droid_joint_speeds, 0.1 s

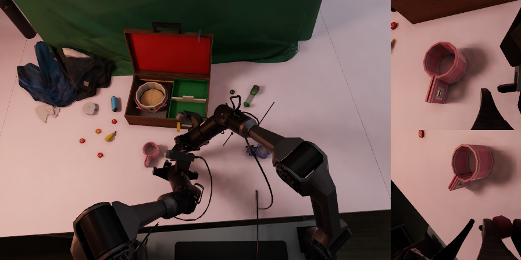R joints 36 126 -91 56 55 -14, 308 110 79, -16 70 -69, 20 -66 -72, 23. L joints -58 98 -40 64 51 -96, 266 137 60, 66 24 -71, -7 -92 -38, 30. Camera -2 56 903, 42 -1 -91, -7 -100 -2

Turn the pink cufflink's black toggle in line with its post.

[-0.01, 0.01, -0.02, -0.01, 0.02, 0.00, 0.84, 0.03, 0.01, -0.03, 0.01, -0.01, 0.03, 0.70]
